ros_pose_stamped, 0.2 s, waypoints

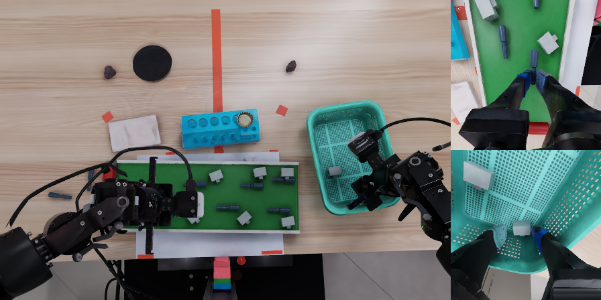R 218 -300 31, 1 0 -100, 54 -84 0, 37. L 187 96 66, -1 -32 -95, -100 5 -1, 7. Camera 159 3 856, 16 -2 -99, -3 -100 1
right_pose: {position: {x: 0.2181, y: -0.3000, z: 0.0306}, orientation: {x: 0.960, y: 0.280, z: 0.005, w: 0.000}}
right_gripper: {position: 0.0366}
left_pose: {position: {x: 0.1865, y: 0.0956, z: 0.0661}, orientation: {x: 0.680, y: -0.715, z: 0.114, w: 0.114}}
left_gripper: {position: 0.0071}

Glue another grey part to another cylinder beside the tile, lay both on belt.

right_pose: {position: {x: 0.2177, y: -0.3011, z: 0.0234}, orientation: {x: 0.960, y: 0.282, z: 0.003, w: 0.001}}
right_gripper: {position: 0.0318}
left_pose: {position: {x: 0.1847, y: 0.0965, z: 0.0529}, orientation: {x: 0.679, y: -0.716, z: 0.112, w: 0.119}}
left_gripper: {position: 0.0000}
